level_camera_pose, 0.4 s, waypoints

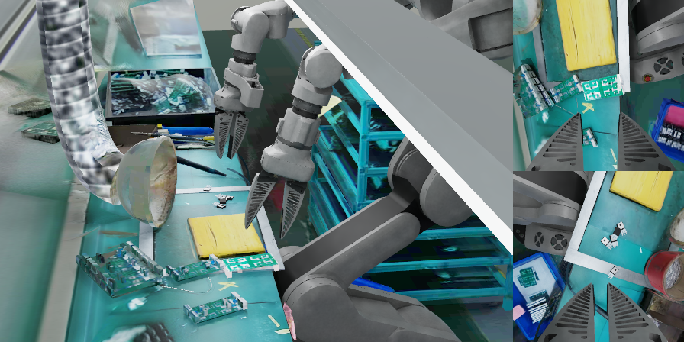R -79 724 2004, -20 98 -6, -86 -21 -46, 22. L 18 700 1510, -31 95 -10, 95 32 6, 63. Camera 815, 0 36 93, 100 0 0
R480681751480598494414479454022 L504675628469595490595532506063

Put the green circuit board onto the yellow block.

R473681748495600498420495440022 L500679630479598494591517461064
